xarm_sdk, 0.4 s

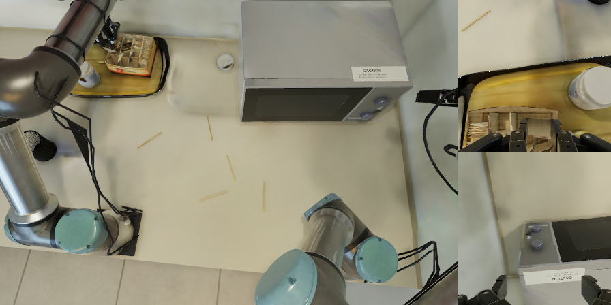R 379 -462 428, 48 0 -88, 0 100 0, 88. L 655 507 153, -30 0 -95, 5 100 -2, 32. Camera 11 9 1012, 30 1 -95, 9 -100 1
right.set_servo_cartesian([378.6, -462.3, 428.5, 180.0, 28.7, -179.9])
right.set_gripper_position(850)
left.set_servo_cartesian([655.1, 507.3, 152.9, -179.0, -17.5, 176.8])
left.set_gripper_position(307)

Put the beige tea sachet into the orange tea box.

left.set_servo_cartesian([667.1, 526.2, 154.1, -179.7, -19.2, 178.6])
left.set_gripper_position(142)
